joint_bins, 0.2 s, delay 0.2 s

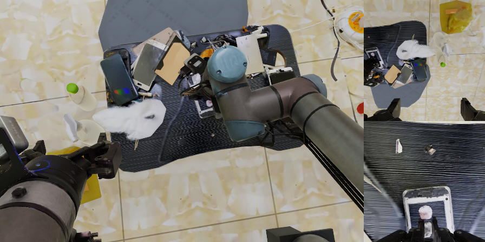R joints 101 -66 112 -135 -90 7, 509 8 15, 0 0 -100, -9 100 0, 13. L joints 73 -126 111 -102 -81 -14, 375 296 425, 47 1 -88, 0 100 1, 88. Camera 329 161 915, 12 -8 -99, -11 -99 6

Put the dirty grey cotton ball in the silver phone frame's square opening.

125 139 102 143 128 117 83 128 128 128 128 128 128 255
